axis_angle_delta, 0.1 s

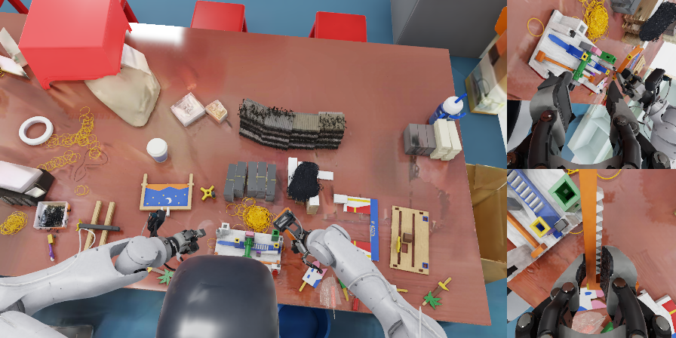R 438 -180 92, 28 31 -91, 76 -65 0, 15. L 389 131 215, 48 -50 -72, 47 -55 70, 35. Camera 58 -50 1396, 44 2 -90, 8 -100 1

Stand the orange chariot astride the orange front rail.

right position: -1.0 0.1 0.9; rotation: 0.81 -0.54 -0.25 6.0; gripper: 0.0
left position: 0.3 -3.9 1.1; rotation: 0.57 -0.81 -0.15 3.3; gripper: 3.6
